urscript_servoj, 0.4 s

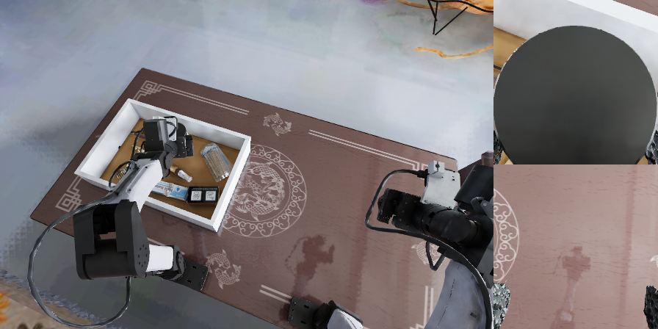R joints -13 76 98 -84 -5 -12, 273 -272 314, 48 0 -88, 1 -100 1, 94. L joints 21 86 48 -8 0 0, 371 373 102, 63 24 -74, 36 -93 0, 94. Camera 41 12 828, 40 13 -91, 30 -95 0
servoj([-0.2209, 1.3264, 1.7065, -1.4585, -0.0927, -0.2114]) # right
rq_move(0) # right
servoj([0.3699, 1.5094, 0.8334, -0.1461, -0.0030, -0.0024]) # left
rq_move(0) # left

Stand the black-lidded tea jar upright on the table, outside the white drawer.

servoj([0.3713, 1.6165, 0.8685, -0.0541, 0.0015, 0.0057]) # left
rq_move(14) # left
